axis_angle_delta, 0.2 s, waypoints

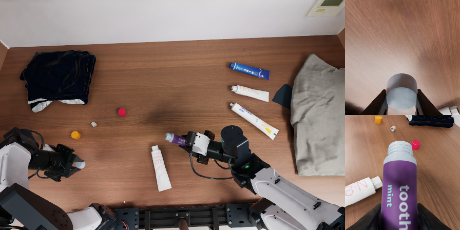R 237 -14 121, 37 83 -42, 93 -33 18, 30. L 184 352 76, 4 -32 -95, 91 -39 16, 28. Camera 72 27 796, 36 -1 -93, -4 -100 -1

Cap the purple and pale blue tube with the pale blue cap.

right position: 1.0 0.6 1.9; rotation: 0.60 -0.79 -0.15 2.4; gripper: 1.1
left position: 7.9 -11.8 6.1; rotation: -0.78 0.40 0.49 33.2; gripper: 2.0
